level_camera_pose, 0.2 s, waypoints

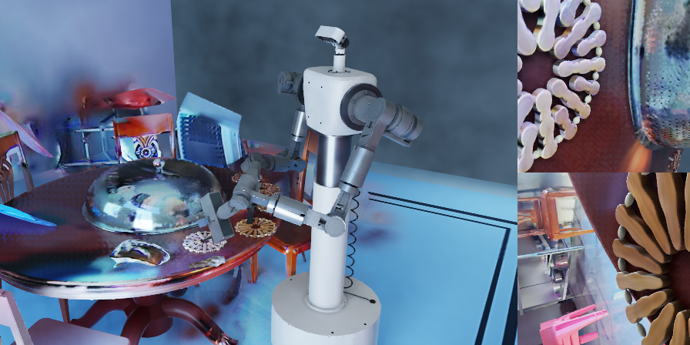R -40 821 1763, -10 46 -88, 4 89 46, 93. L -206 790 1586, -46 59 66, -34 -81 49, 94. Camera 882, 0 34 94, 100 0 0
R490705691490546412504589546093 L448698646454559566466419549094

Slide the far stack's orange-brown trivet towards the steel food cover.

R492706692492546412503589546094
